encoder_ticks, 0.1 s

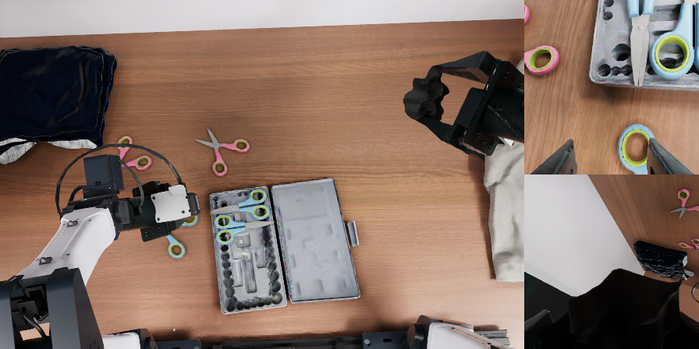R joints -12 79 99 -71 -39 108, 325 -211 387, 61 51 -60, -79 41 -46, 68. L joints 7 88 38 -24 37 84, 283 184 62, 29 -57 -77, -96 -21 -21, 41. Camera 29 33 896, 36 -1 -93, -4 -100 0
1909,2942,3174,1245,1603,3273,68,2129,3050,2484,1771,2469,3007,41

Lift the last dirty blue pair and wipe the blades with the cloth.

1909,2942,3174,1245,1603,3273,28,2127,2978,2403,1856,2445,2791,47
